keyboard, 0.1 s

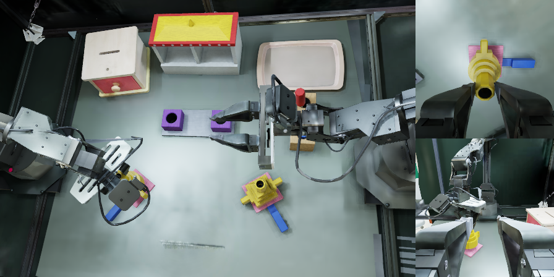R -97 593 242, -100 0 7, 7 1 100, 28. L -349 749 197, 0 100 1, -64 1 -77, 24. Camera 854, -17 92 35, 98 18 0

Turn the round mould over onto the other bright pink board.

L> s1 x12
